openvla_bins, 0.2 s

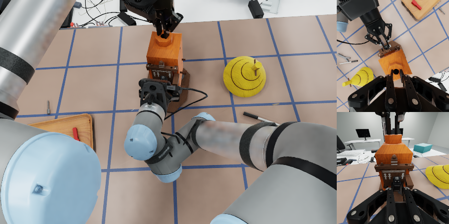R -18 -99 756, 15 -58 80, 99 12 -10, 22. L -17 -250 678, 6 41 91, -83 -48 27, 24. Camera 798, -5 -42 -91

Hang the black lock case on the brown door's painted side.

129 126 128 128 128 128 1 128 128 128 128 128 128 70
